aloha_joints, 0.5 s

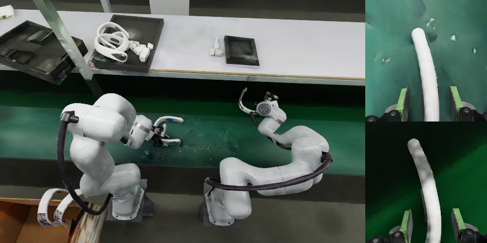R joints -83 67 57 -106 -124 146 82, 643 -615 22, 55 -34 -76, -53 -85 -1, 54. L joints 16 9 -32 -156 -77 145 154, 327 78 34, -6 -64 -77, -100 10 0, 54. Camera -171 -46 1211, 49 2 -87, 5 -100 1
[0.283, 0.160, -0.558, -2.729, -1.350, 2.538, 2.688, 0.62, -1.456, 1.167, 1.003, -1.849, -2.157, 2.556, 1.425, 0.62]

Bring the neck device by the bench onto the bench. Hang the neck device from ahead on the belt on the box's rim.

[0.285, 0.150, -0.557, -2.735, -1.350, 2.533, 2.689, 0.62, -1.459, 1.165, 1.001, -1.853, -2.159, 2.553, 1.430, 0.62]
